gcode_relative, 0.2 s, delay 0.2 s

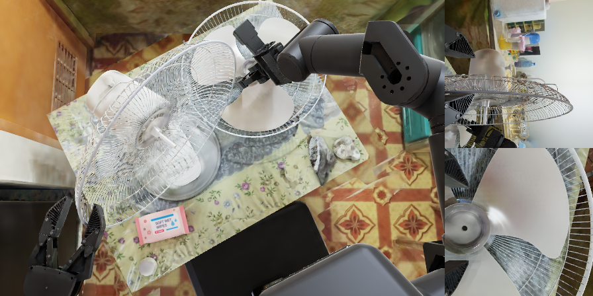R 575 -164 52, 34 9 -94, 38 -92 5, 94. L 317 293 422, 82 -56 -12, -56 -83 -1, 50. Camera 231 61 1047, 15 -6 -99, -35 -94 0

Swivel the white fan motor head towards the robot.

T1 G91 G1 X-14.1 Y-13.3 Z40.1 A1.7 B-3.1 C-0.8 S93.9
T2 G91 G1 X15.7 Y10.3 Z0.3 A-0.2 B-0.3 C-5.4 S50.4
